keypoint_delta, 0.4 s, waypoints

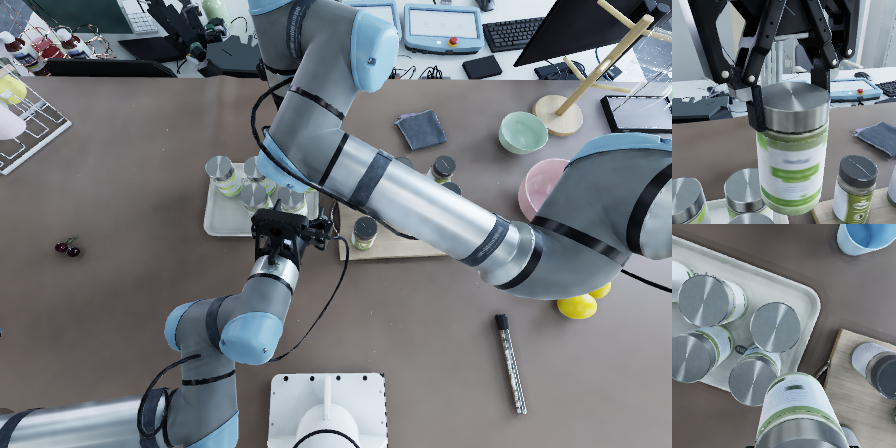R -51 555 347, 5 99 -14, 94 0 35, 65. L -65 605 261, 16 47 87, 98 0 -18, 88. Camera 814, 1 94 34, 100 -1 0

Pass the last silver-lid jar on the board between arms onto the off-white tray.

R500500500539500514462500486 L509497549505500499496500501
